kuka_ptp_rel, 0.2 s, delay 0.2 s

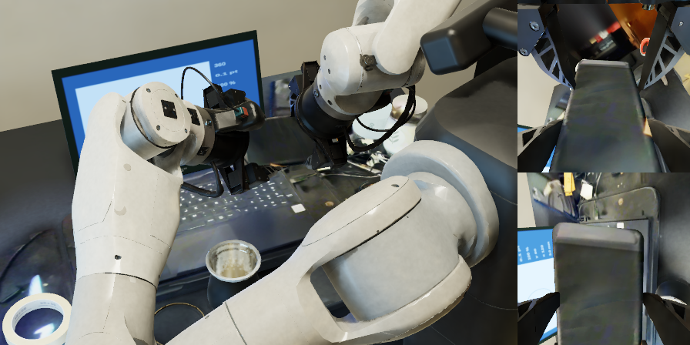R joints -128 76 156 -131 -11 -44 66, 312 -23 271, 54 -17 -82, -74 38 -56, 74. L joints 48 -32 -55 -120 -23 4 -68, 334 24 274, -1 -83 -55, -74 38 -56, 74. Camera -260 623 922, 55 -54 -64, -70 -71 0

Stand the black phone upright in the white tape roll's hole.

R: PTP_REL {A1 -0.05, A2 -0.48, A3 0.02, A4 -0.01, A5 -0.29, A6 -0.18, A7 -0.48}
R: GRIP(82.4)
L: PTP_REL {A1 0.04, A2 0.01, A3 0.00, A4 0.00, A5 0.04, A6 -0.18, A7 -0.01}
L: GRIP(33.2)
